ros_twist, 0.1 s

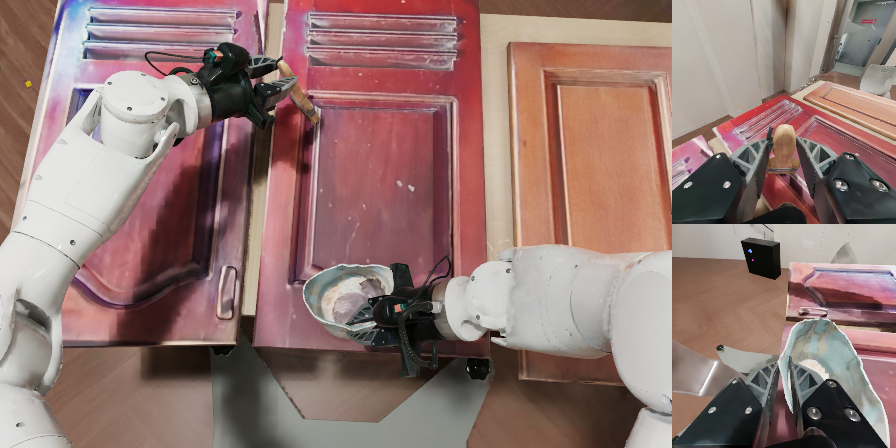R 294 8 126, -14 69 -71, 98 18 -1, 8. L 646 158 188, 60 -65 -47, -71 -70 6, 27. Camera 176 27 1001, 29 3 -96, 11 -99 0

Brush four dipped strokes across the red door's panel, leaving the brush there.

right_twist: {linear: {x: 0.000, y: 0.000, z: 0.000}, angular: {x: 0.00, y: 0.00, z: 0.00}}
right_gripper: {position: 0.004}
left_twist: {linear: {x: -0.004, y: -0.005, z: -0.035}, angular: {x: 0.01, y: 0.02, z: 0.00}}
left_gripper: {position: 0.000}
